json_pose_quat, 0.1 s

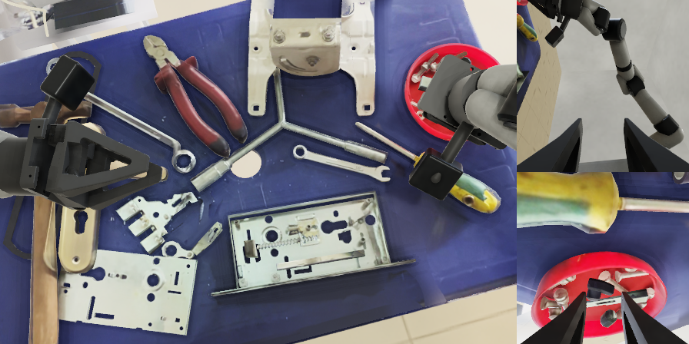R 557 -153 34, 30 1 -95, 42 90 14, 29. L 425 175 187, -1 -100 9, 0 9 100, 34. Camera 292 30 674, 26 7 -96, 5 -100 -6
{"right": {"position": [0.557, -0.153, 0.034], "rotation": [0.147, 0.222, 0.963, 0.039], "gripper": 0.029}, "left": {"position": [0.425, 0.175, 0.187], "rotation": [0.738, 0.675, -0.004, -0.003], "gripper": 0.034}}

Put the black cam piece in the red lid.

{"right": {"position": [0.559, -0.155, 0.032], "rotation": [0.152, 0.216, 0.964, 0.033], "gripper": 0.031}, "left": {"position": [0.427, 0.176, 0.189], "rotation": [0.736, 0.677, -0.004, -0.004], "gripper": 0.035}}
